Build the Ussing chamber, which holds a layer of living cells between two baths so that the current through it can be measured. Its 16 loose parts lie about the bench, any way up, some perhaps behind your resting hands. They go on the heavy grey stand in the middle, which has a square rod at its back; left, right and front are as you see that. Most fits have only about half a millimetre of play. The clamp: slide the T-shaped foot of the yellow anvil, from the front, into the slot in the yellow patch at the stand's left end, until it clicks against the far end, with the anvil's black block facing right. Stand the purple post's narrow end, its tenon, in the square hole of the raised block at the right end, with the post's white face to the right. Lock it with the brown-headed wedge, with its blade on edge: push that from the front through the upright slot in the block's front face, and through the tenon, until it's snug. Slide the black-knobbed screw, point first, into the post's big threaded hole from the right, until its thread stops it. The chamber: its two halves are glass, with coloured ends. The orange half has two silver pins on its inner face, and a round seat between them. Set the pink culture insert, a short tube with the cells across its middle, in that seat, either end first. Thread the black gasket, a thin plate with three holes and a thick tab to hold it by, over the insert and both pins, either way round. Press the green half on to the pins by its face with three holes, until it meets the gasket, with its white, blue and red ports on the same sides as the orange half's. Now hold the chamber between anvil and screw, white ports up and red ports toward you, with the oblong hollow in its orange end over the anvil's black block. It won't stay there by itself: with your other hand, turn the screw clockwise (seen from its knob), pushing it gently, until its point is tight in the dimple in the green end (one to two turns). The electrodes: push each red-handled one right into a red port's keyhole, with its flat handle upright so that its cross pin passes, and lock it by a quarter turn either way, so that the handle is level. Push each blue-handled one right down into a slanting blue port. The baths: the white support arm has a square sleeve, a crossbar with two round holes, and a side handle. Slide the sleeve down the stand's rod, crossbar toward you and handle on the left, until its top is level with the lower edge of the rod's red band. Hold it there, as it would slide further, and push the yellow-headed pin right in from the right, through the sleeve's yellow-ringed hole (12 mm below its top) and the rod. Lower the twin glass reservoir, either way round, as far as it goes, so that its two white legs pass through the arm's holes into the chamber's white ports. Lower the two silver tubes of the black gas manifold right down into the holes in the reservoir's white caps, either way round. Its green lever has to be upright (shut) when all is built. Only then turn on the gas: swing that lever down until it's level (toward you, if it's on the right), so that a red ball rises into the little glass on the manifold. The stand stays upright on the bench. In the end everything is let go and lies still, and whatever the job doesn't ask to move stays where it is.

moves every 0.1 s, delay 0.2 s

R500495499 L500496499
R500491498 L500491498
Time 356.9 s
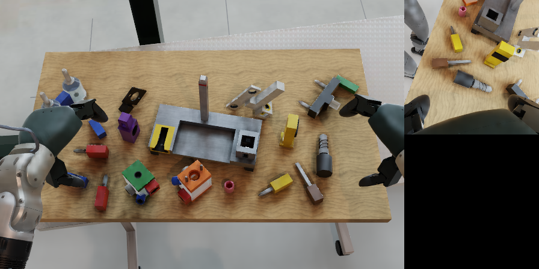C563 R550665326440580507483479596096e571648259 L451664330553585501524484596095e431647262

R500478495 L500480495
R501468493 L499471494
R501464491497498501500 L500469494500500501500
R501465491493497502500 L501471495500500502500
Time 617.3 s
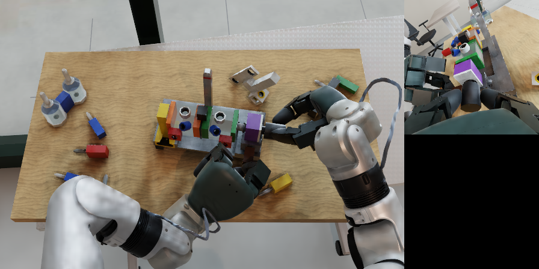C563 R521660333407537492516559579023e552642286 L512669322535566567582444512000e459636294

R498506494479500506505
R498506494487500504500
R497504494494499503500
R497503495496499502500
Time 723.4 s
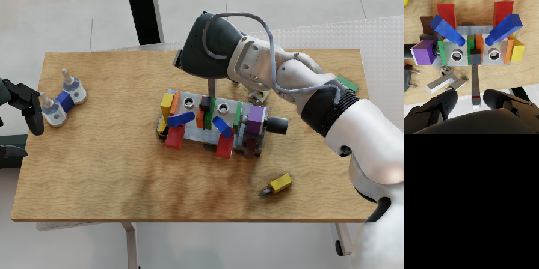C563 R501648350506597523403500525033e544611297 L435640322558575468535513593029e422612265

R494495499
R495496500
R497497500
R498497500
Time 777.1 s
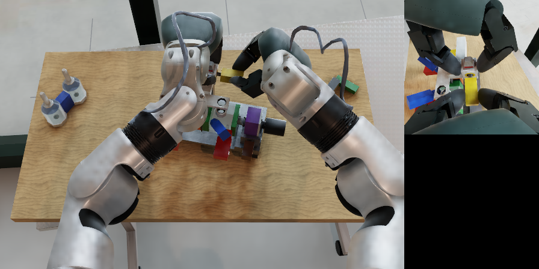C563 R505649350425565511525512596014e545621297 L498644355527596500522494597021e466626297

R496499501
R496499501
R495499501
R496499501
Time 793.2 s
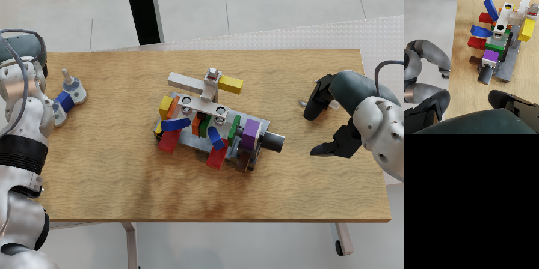C563 R536644320437576484491513599050e574605272 L428655353503600501477500597051e439630287

R542496494500486501500 L499506502500500504500
R537496496500489501500 L501502502
R527498498500493500500 L501500502
R522499500501496500500 L502499502
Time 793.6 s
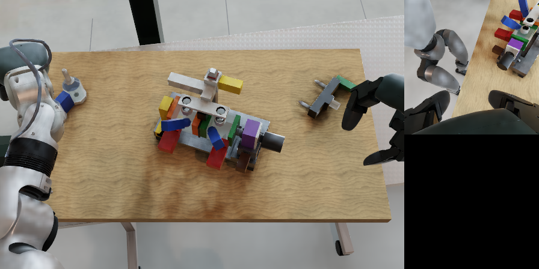C563 R549642316438571466467515593050e578605264 L427659353500600501475499597051e440632288

R515501501 L503498502
R512501502501503498500 L503498502
R510502502501504498500 L502498502
R510502502501505498500 L502498502
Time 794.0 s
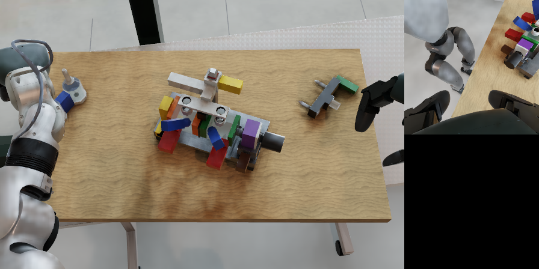C563 R551641315439570463462515591050e578606264 L427659353498600501475499597052e440632288

R510502503501505498500 L501498501
R510502503501505498500
R509501502500504498500
R505501501
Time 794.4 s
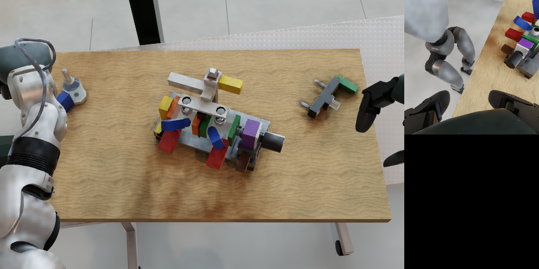C563 R552642315439571465464515592050e578606264 L427658353497600501476498597052e441632288

R503500501
hold
hold
hold
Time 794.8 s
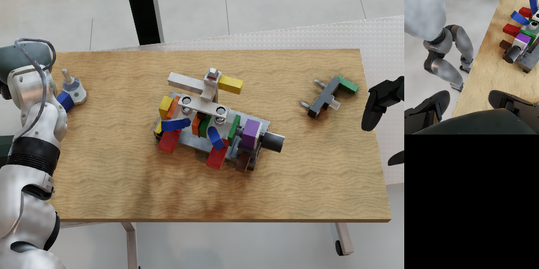C563 R553642316439571466466515593050e578606263 L427658353497600501476499597052e441632288

hold
L500510500
L500520501
L499525500
L498526498
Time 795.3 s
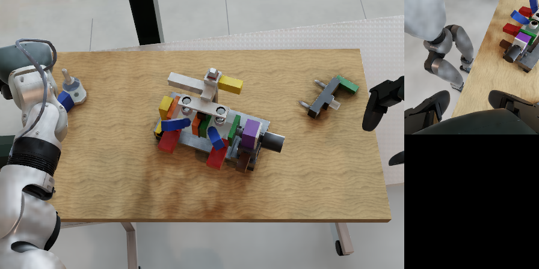C563 R553642316439571466466515593050e578606263 L428661354497600502477497597052e442633288

L498524498
L499523498
L498517497
L498512497
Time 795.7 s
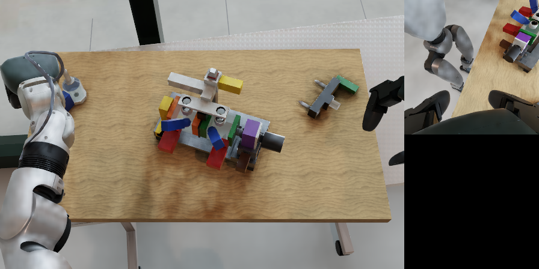C563 R553642316439571466466515593050e578606263 L428667354496600502477497597052e444635289

L499509498
L500507498499499498488
L501506498499500498488
L501504498500500499492
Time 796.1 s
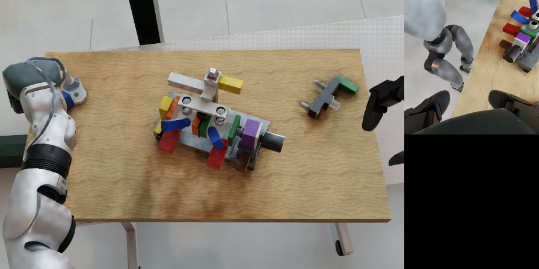C563 R553642316439571466466515593050e578606263 L427670354497600502476498597051e444635289

L501504498
L501504499
L500503499
L499503498
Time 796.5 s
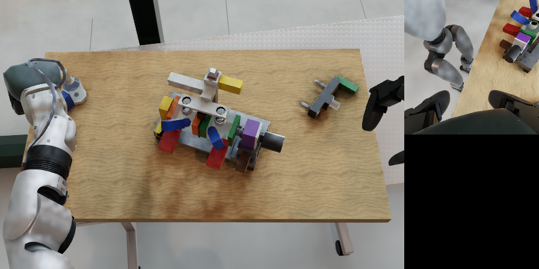C563 R553642316439571466466515593050e578606263 L427670354497600502476497597044e444636289

L500502499
L500501500500500499460
L500500500500500500460
L500500500500500500471
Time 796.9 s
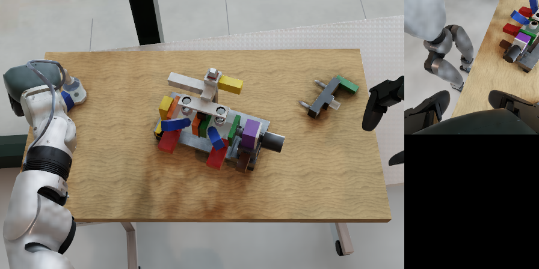C563 R553642316439571466466515593050e578606263 L427671353498600502476498597032e444636288

L500500500500500500473
L500500500500500500473
L500500500500500500473
L500496500
L500491500
L501485500
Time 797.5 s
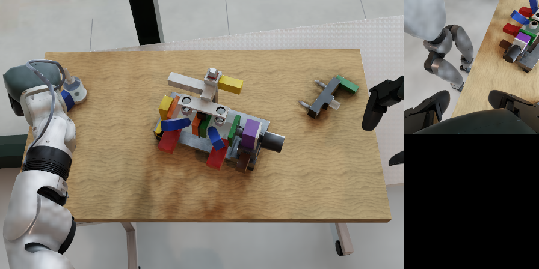C563 R553642316439571466466515593050e578606263 L427671353498600502476498597031e444636288

L501482501
L501486501
L500492502
L500494502
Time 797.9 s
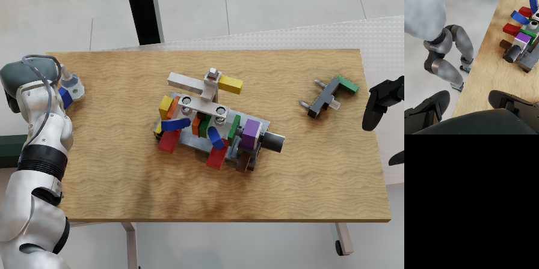C563 R553642316439571466466515593050e578606263 L427667353499600501476499597031e443635288

L499495502
L499496502
L499496502
L499497501
L499498501
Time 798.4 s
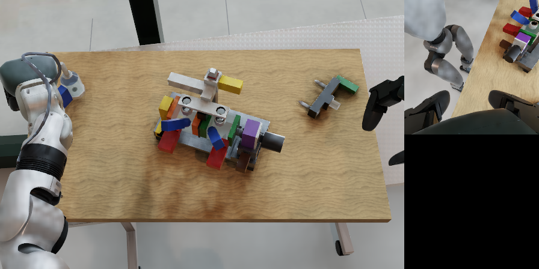C563 R553642316439571466466515593050e578606263 L427666353498600501476498597031e442634288

hold
hold
hold
hold
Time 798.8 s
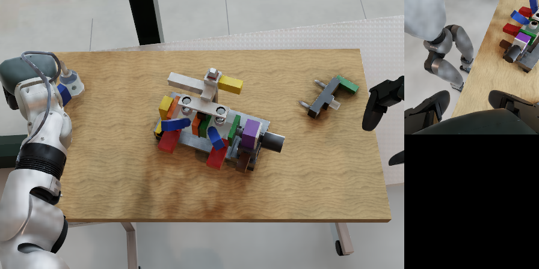C563 R553642316439571466466515593050e578606263 L427665353498600502476498597031e442634288

L501496500499500499490
L501493499499501499490
L503484498497502496490
L506476497496504494490
L514467494493506491490
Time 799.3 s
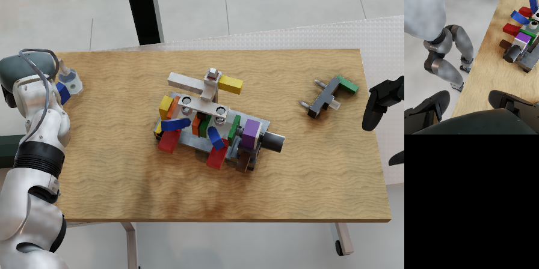C563 R553642316439571466466515593050e578606263 L427663353499600500476499597031e441632288

L520463490492508488490
L527461487491509486490
L531462484490510485490
L534465482489510485490
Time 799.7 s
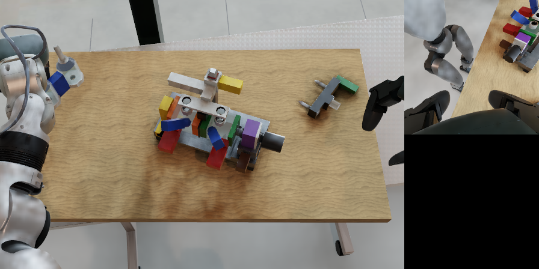C563 R553642316439571466466515593050e578606263 L431650350509599491483510598031e438627288

L535466480488510485490
L537469479488510484490
L537470478488510484490
L537472477488510484490
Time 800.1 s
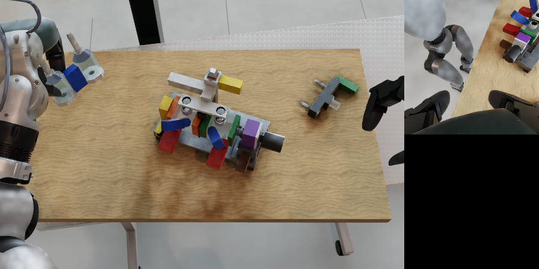C563 R553642316439571466466515593050e578606263 L445637344525593474499527596031e438620289

L538473477488510484490
L540476476488511483490
L542477475487511483490
R499500499505497500506 L542479474487511483490
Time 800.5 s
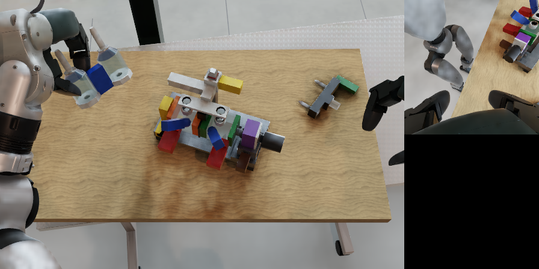C563 R553642316439571466466515593050e578606263 L456629337535585461513537592031e440617290

R498499499509494500506 L542480474486511482490
R492495497517488500505 L543483474486511482490
R488492495523484500505 L544485473486511481490e507492504
R482488492528481500505 L544490473485512481490e506495503
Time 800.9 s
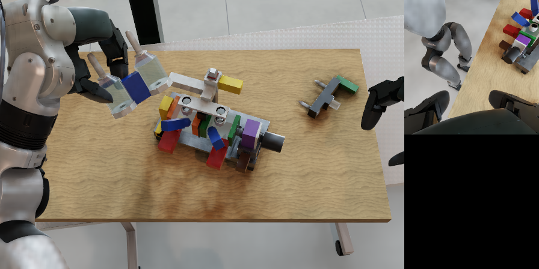C563 R553642316441574469460506592051e578606262 L471622329545570444531546583031e443615292

R478486491529479500500 L544495472483512481490
R474485490530478500500 L541503474483512481490
R473485490530478500500 L535507477485511482490
R473485489529479500500 L527513482488509484490
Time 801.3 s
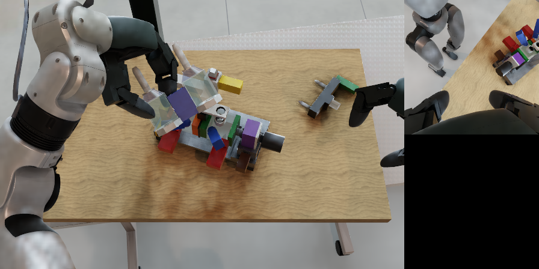C563 R547638314446583484441476577052e579605258 L487621320549549428552550569031e446615294

R473485489529479500500 L521517486489508485490e502519500
R474485490529480500500 L513518490492506488490e498516497
R474485491529481499500 L508518492493506491490
R474485492530481499500 L505513494495505494490
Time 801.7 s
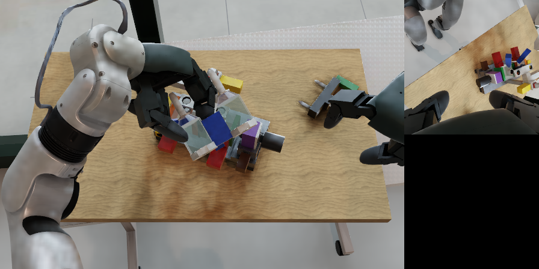C563 R537632312448585505424451542052e579604256 L495628315549531419565548558031e448622294

R473485492530480500500 L503508496496504496490
R473487492529480500500 L502503497498503497490
R472488492529479500500 L501501498498502497490
R473489493530480499500 L501500498498501497490
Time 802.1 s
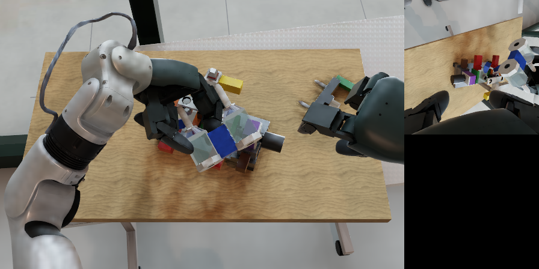C563 R527626310444580522418442503052e579604258 L496631315547528417569548555031e448625294

R473490495530480499500 L501499498497501497490
R476495497528482500500 L501499498497501497490e497497499
R479498499527483500500 L501499498498501498490e497496499
R484505503518489500500
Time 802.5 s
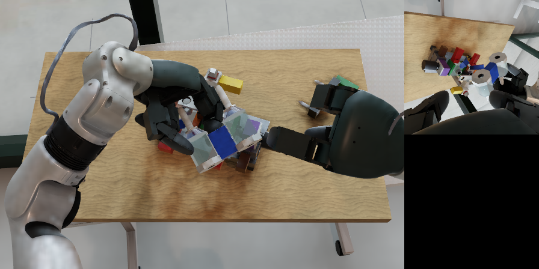C563 R518623310438571533422447467052e578605263 L496631314547527416569547555031e448625294

R486510506511494500500
R490511507504498500500e498513513
R493510506e498512510
R496503504
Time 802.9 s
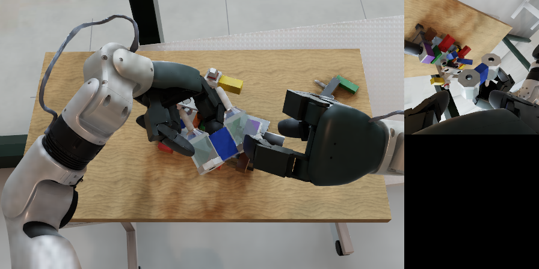C563 R512626312434565537426454451052e577608269 L496631314547526416570548553031e447625294

R498499502
hold
hold
hold
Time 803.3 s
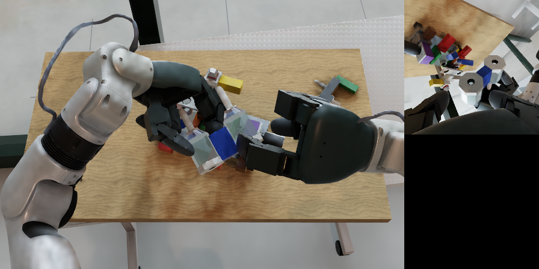C563 R512627313434565538426455450052e577610271 L496631314547526416570547553031e447624294

hold
R496502502499501501500
R493504503
R492504504
R494505504
R495507503
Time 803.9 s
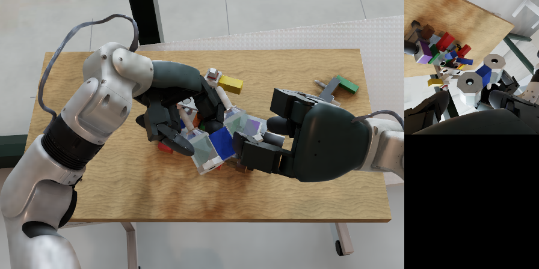C563 R510627313434564539426454451052e576611272 L496631314547526416570547554031e447624294

R496507504
R496507504
R497506503
R498505502
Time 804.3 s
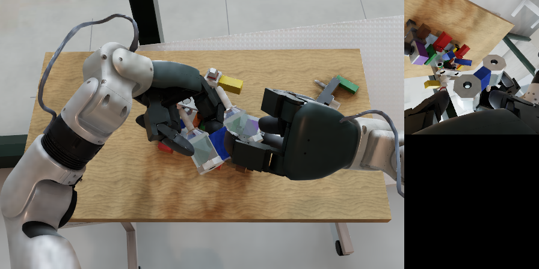C563 R508628315434564538426454451052e575612274 L496631314547526416570547554031e447624294

R500503501499501500488
R500503500499501500488
R501502500499500500492
R501502500500500500495
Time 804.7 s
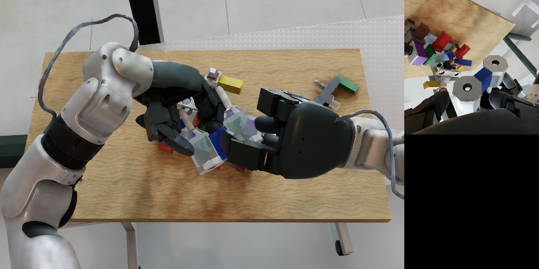C563 R507629315434564539426454451048e575613275 L496631314547526416570547554031e447624294

hold
hold
hold
hold
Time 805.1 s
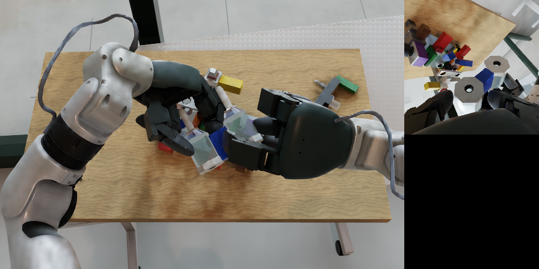C563 R507630315434564539426454451044e575613275 L496631314547526416570547554031e447624294

R500500500500500500460
R500500500500500500460
R500500500500500500472
R499499500500500500474
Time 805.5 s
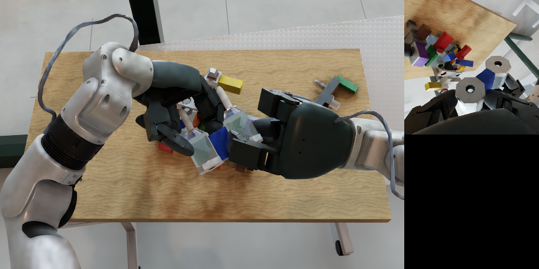C563 R507630315434565539426454452030e575613275 L496631314547526416570548553031e447624294

R499499500500500500474
R500499500500500500474
R500499500
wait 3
L500500500500500500527
L500500500499500500527
L498499504499500500521
L495497509499500500514
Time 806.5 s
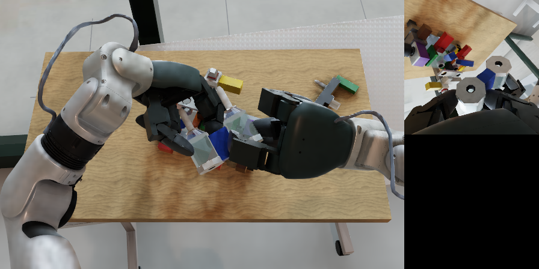C563 R507630315435565539425454452030e575613275 L496631314547526416570547554038e447624294

L489497518501499499510
L485498524503497498507
L473505526507493497506
L463509525511491496506
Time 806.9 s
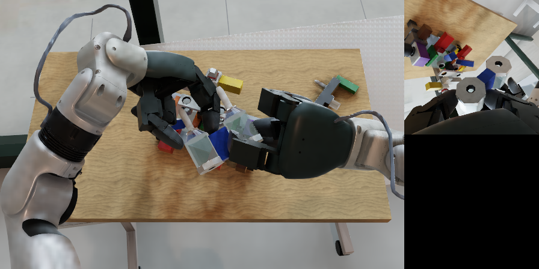C563 R507630315435565539425454452030e575613275 L492630321550527418569545557046e446623293

L449514521515488497505
L441516517516487499505
R499500500496501501490 L435517509518487502505
R499500501493503501490 L435516504518488504505
